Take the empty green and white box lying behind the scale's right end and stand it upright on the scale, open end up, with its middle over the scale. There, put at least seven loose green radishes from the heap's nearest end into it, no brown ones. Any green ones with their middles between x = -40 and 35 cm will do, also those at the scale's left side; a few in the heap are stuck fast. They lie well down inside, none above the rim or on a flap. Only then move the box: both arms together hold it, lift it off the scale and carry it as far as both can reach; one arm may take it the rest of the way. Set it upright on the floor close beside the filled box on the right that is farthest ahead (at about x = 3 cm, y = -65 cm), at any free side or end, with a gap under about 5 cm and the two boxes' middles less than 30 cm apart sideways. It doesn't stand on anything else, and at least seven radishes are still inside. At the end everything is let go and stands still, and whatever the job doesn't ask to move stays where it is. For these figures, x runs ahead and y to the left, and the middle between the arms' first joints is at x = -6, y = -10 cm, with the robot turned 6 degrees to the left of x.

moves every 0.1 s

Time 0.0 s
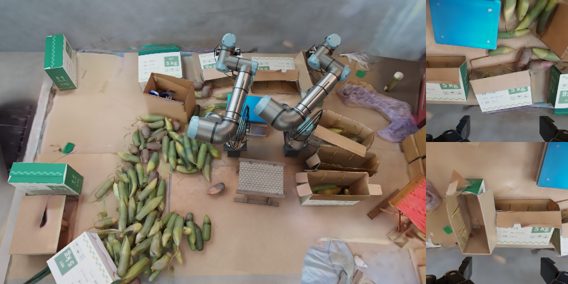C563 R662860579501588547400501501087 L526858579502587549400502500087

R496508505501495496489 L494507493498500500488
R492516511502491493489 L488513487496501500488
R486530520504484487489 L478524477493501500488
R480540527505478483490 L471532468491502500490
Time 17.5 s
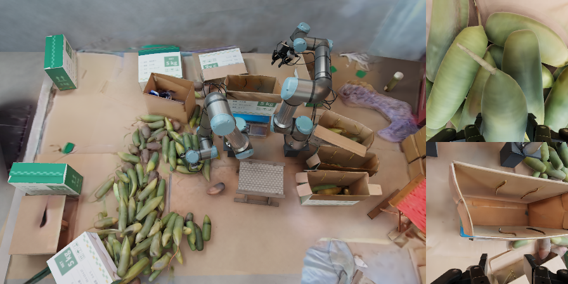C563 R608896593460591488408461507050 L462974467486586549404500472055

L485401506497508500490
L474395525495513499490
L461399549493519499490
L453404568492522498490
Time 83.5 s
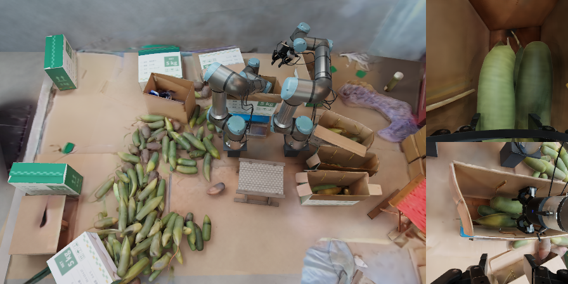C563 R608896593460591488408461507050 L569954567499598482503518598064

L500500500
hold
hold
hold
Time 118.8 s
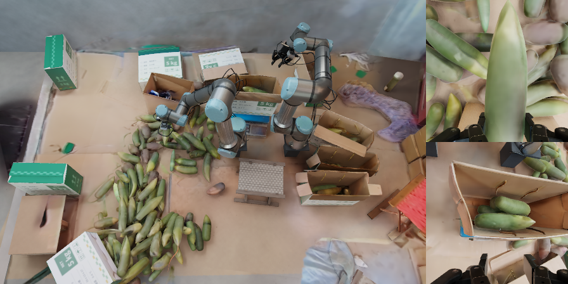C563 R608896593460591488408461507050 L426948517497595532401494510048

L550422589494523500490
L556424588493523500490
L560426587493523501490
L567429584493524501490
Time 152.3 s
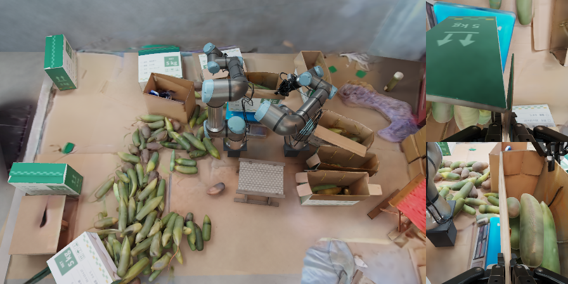C563 R609912549431573504507501600009 L548913590564577500498501600011

R547434500 L549430505501501500490
R551432499500502500492 L553428505
R554433499 L557429504501502500490
R557434498 L560430504
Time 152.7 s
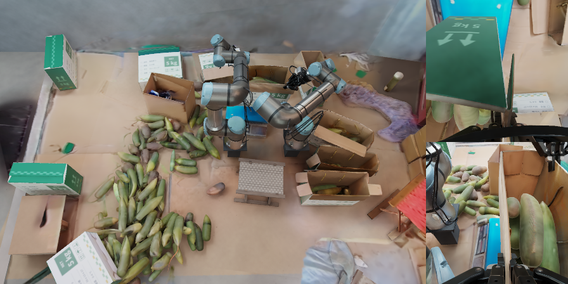C563 R621896549432573506508500600009 L561897591564577499499501600011

R561438497500502500492 L564434503502502500490
R565441495500503500492 L568437503502503500490
R570448494500503500492 L574444502501503499490
R573454492500504500492 L579449502501504499490
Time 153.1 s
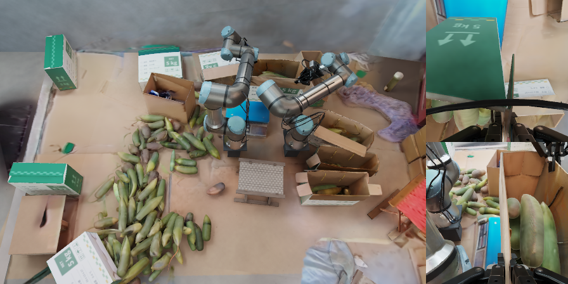C563 R636881548432573507511500599009 L577883591564577498502501600011

R578462490500504500492 L584458501501504499490
R581469489500505500492 L588465501501505499490
R584478487500505500492 L592474500501505499490
R585485486500506500492 L594481500501506500490
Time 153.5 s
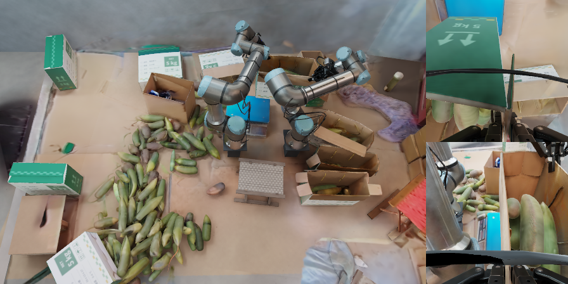C563 R655873545432572510514500599009 L598875591564577496506501600011

R586491485500506499492 L596487499501506500490
R587494484500506499492 L597490499501506500490
R587497483500506499492 L597493498501506499490
R587498483500506500492 L598494497501506499490
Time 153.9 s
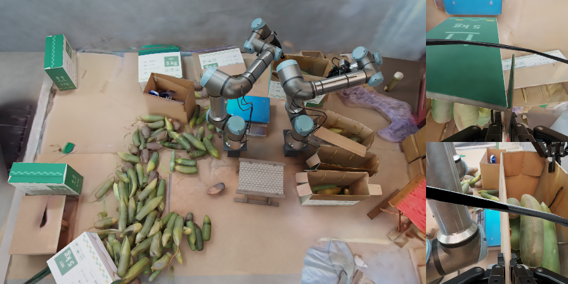C563 R676871541433573514520500598009 L621873590563577492511501599011

R587499482500507500492 L598495497501507499490
R586499481500507500492 L598495496501507499490
R585500480500507500492 L597496495501507499490
R585500479500507500492 L597496494501507499490
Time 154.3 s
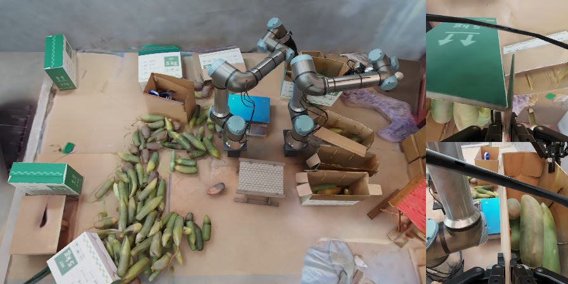C563 R696871537433572518525500597009 L644873589563577489516501599011

R584501477500507500492 L597497493501507499490
R583502476500508500492 L597497492501508499490
R582502475500508500492 L597498491501508499490
R581503474499508499492 L596498490501508499490
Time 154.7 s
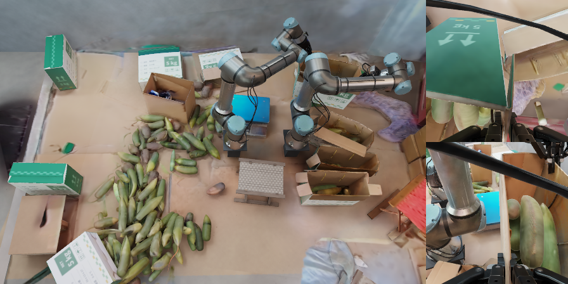C563 R716871531434572522531500595009 L668873587562577485523501597011

R581503473499508499492 L596498489501508499490
R580503472499508499492 L596498488501508499490
R579504471500509500492 L596499487501509499490
R578504470500509500492 L595499486501509499490
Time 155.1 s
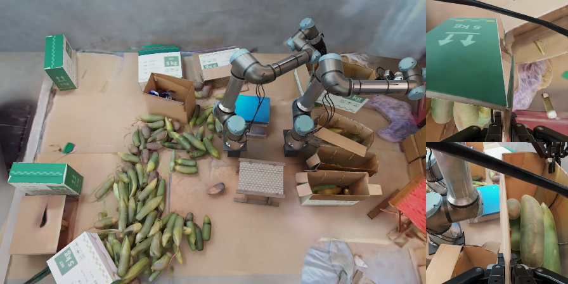C563 R735872525436573526538500593009 L691874583561577481530501596011

R577505469500509500492 L595500485501509499490
R577505469500509500492 L594500484500509499490
R576505469500509500492 L594500484500509499490
R576505469500509500492 L594500484500509499490
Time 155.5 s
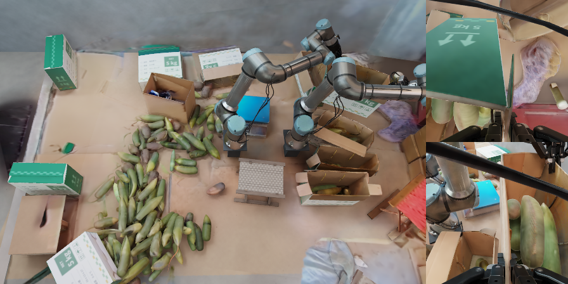C563 R753873517438572531545500589009 L714875579559577476537501593011

R575505469500509500492 L594500483500509499490
R575505469500509500492 L594500483501509499490
R567505472500509500492 L584500485501508499490
R560504475500508500492 L575500486501507499490
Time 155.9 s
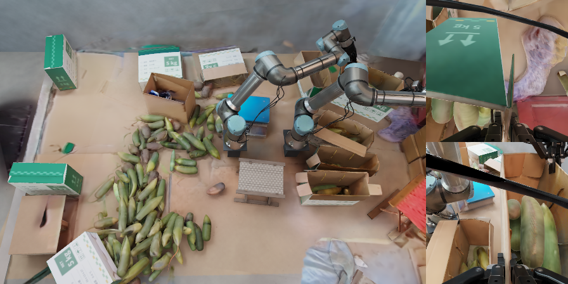C563 R770874510441572536551500586009 L736876574557577472544501590011

R542503483500506500492 L552499491501505499490
R527502489500504500492 L533498494500503499490
R515502494 L518497497
R508501497 L508496499
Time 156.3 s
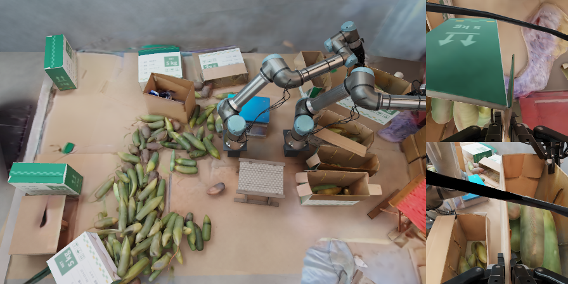C563 R778874506442572538554500584009 L746877572556577470547501588011

R504501498 L504495500
R503500499 L501494501
R502500499 L501494501
L500494501
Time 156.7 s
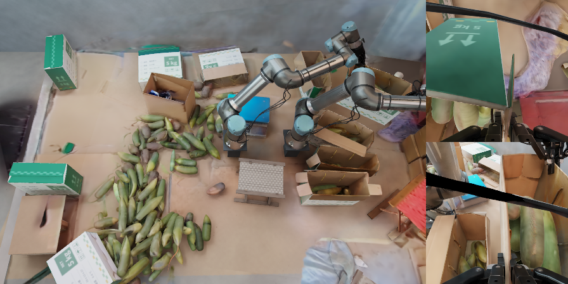C563 R779874506442572538555500584009 L747877572556577469547501588011

L500494501
L500494501
R502518498499500500492 L500506500
R502535496 L499518498501500498490
R502552495 L499536497
R500562494 L498547496
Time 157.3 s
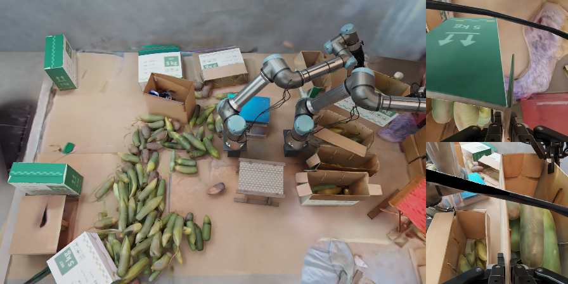C563 R779881506442572538555500584009 L747883571556577469547501588011

R499567493 L498552496
R499570493 L498558496
R498571493 L497560496
R498571493 L497560496
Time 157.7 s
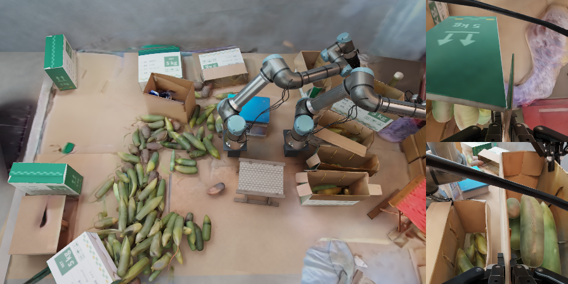C563 R779898504442572538555500584009 L746899570556577470547500588011

R498570493 L497560496
R498569493 L498561496
R498569494 L498563497
R498569494 L498563497
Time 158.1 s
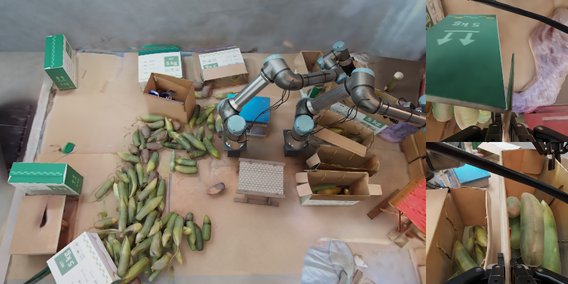C563 R779914503442572538555500584009 L746914569557576470547500588011

R498568495 L498562498
R498567495 L498561498
R498565495 L498559498
R498563495 L498557498
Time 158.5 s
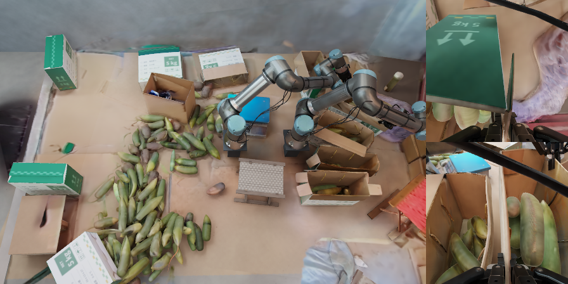C563 R778930502442572538555500584009 L745930568557577470547500588011

R498556495 L499550499
R498550495 L499544499
R499539496 L499533500
R499530497 L500524500
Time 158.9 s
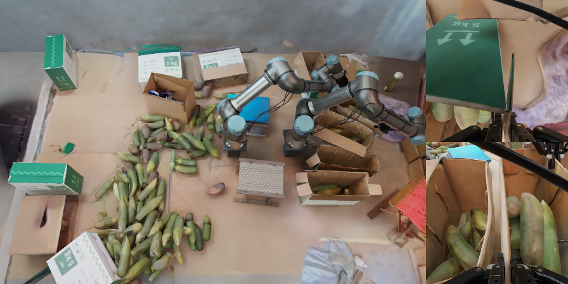C563 R777942501442572538555500584009 L744942567557577470547500588011

R499523498 L500517501
R500519498 L501513502
R500513499 L501508502
R500509499 L501503502
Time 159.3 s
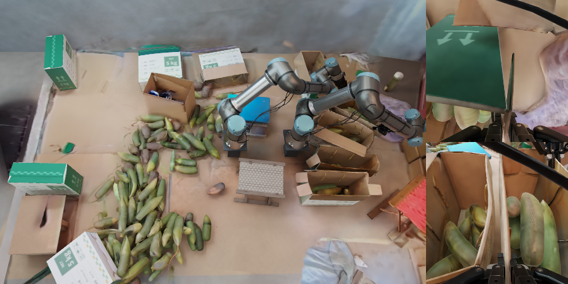C563 R777947501442572538555500584009 L744947567557577470547500588011

R500506499 L501500502
R500504499 L501498502
R500502499 L501497502
R500502499 L501496502
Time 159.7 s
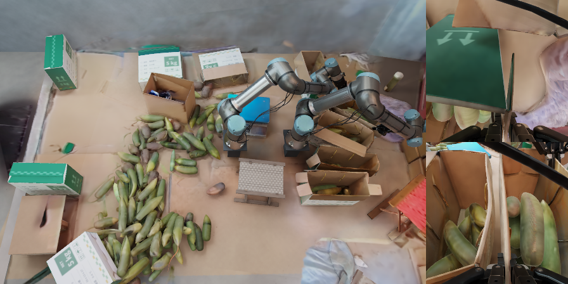C563 R777947501442572538555500584009 L744947567557576470547500588011

L501496502
L501496502
R500503499 L501498502
R500505499 L501499502
R500505499 L501499502
R500504499 L500499502
R499503499499500500522 L500499502501500500525
R499503499499500500522 L500499503501500500525
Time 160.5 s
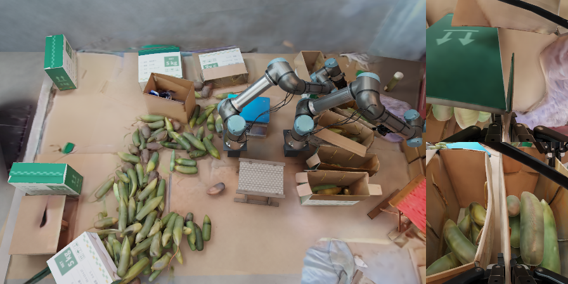C563 R778948501442573538555500584009 L745947567557576470547500588011

R499502499499500500522 L500499503500500500525
R499502500499500501522 L500499503500500500525
R499501500499499501516 L500498502500500500520
hold
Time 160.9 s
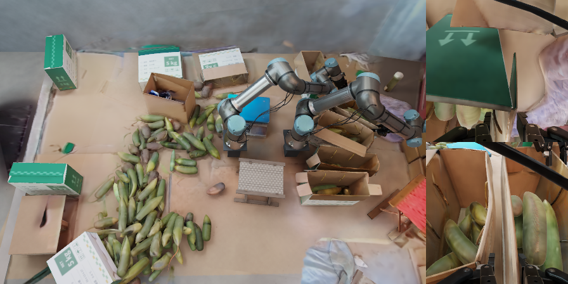C563 R777948500442573537555501584031 L745947567557576470547499588036

hold
hold
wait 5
R503486498 L497486502
R506471496 L494471503
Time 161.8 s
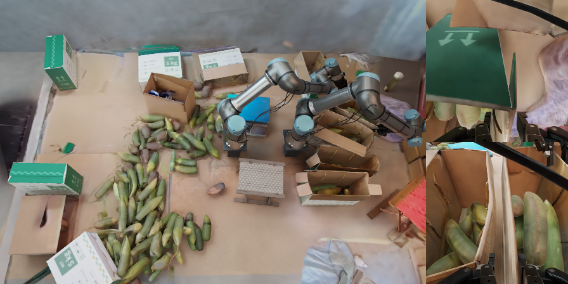C563 R778948500441572536554502584030 L744947568557577470547500588036

R510455494 L490454505
R513441492 L487439506
R516431490 L483430507
R519425488 L480424509
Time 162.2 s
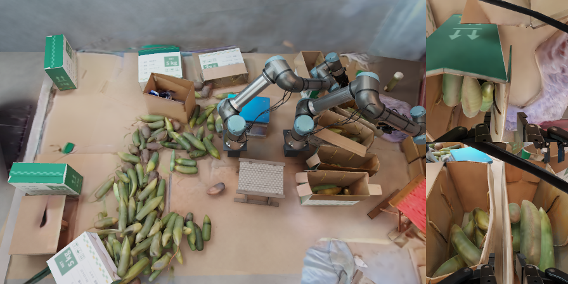C563 R780936499441572536554502584030 L742934569557577470547500588036

R518429488 L481428509
R517436489 L482433508
R512454492 L487451506
R508470494 L491467504
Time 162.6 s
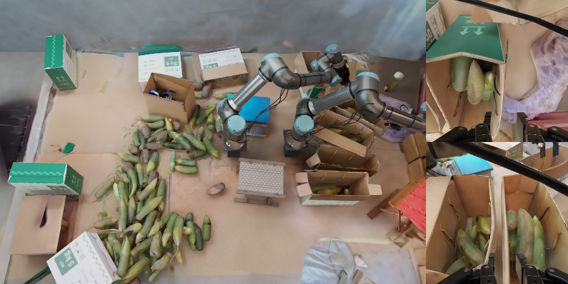C563 R785920496441573536554502584030 L738919571557577470547500588036

R504483497 L495481502
R502492498 L498489501
R501496499 L499493500
R500498499 L500496500
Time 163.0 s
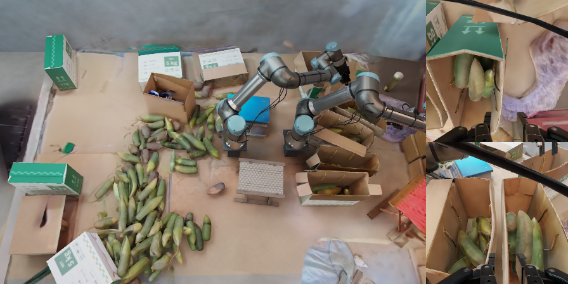C563 R785917496441573536554502584030 L737916572557577470547500588036

L500498500
hold
hold
hold
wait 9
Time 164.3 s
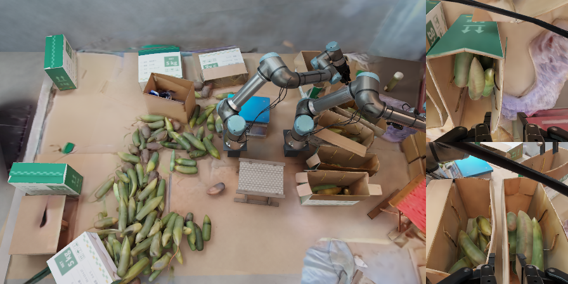C563 R785917496442573536554502584030 L737915572557576470547499588036

hold
hold
hold
hold
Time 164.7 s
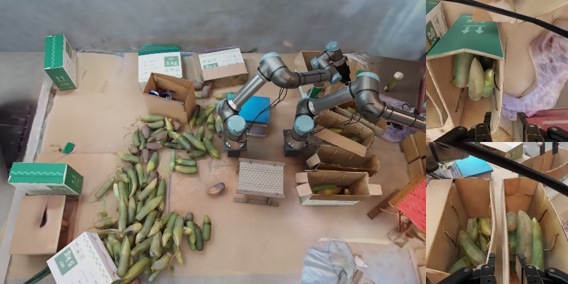C563 R785917496442573536554502584030 L737915572557576470547499588036

done
